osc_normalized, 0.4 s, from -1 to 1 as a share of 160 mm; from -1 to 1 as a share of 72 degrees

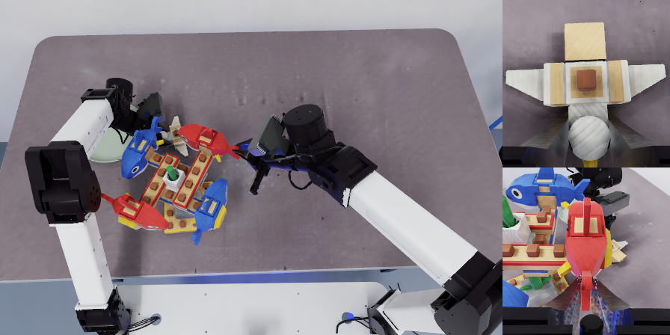R 318 24 244, 35 79 -51, 92 -40 1, 8. L 465 233 21, 12 -49 -87, -97 -26 1, 28. Camera 2 5 866, 41 -1 -91, 0 -100 1

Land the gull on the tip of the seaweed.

[0.000, 0.000, 0.000, 0.000, 0.000, 0.000, 1.00, -0.033, 0.079, 0.254, -0.008, 0.004, 0.023, 1.00]
